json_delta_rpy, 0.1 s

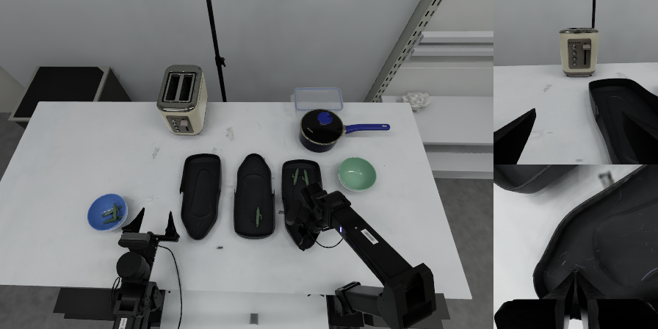R 206 -186 26, -10 17 -98, 84 -52 -18, 3. L 244 290 115, 99 -5 -11, -5 -100 1, 88. Camera 22 -22 914, 44 3 -90, 1 -100 -3

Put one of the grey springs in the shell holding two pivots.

{"right": {"grip": 0.26}}
